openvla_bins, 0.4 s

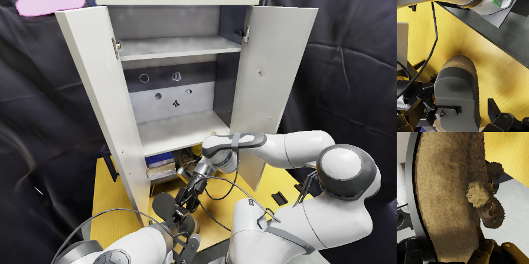R -75 331 691, -50 76 -41, 42 63 66, 65. L -67 321 595, 20 29 94, -51 85 -16, 88. Camera 940, 0 -80 -60

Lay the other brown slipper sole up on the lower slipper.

128 128 128 127 128 128 73 128 128 128 128 128 128 255
